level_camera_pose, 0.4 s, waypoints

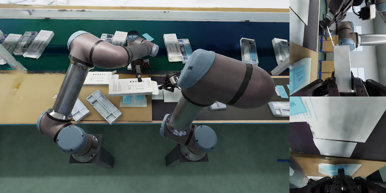R 124 852 539, -75 65 -9, 13 1 -99, 0. L -13 808 555, 18 0 -98, -1 -100 0, 31. Camera 930, 2 87 49, 100 -2 0
R531713385425565491513501401000 L497702389518500402499400500031

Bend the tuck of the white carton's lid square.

R528707384425566491513501401000 L497702389518500402499400500000
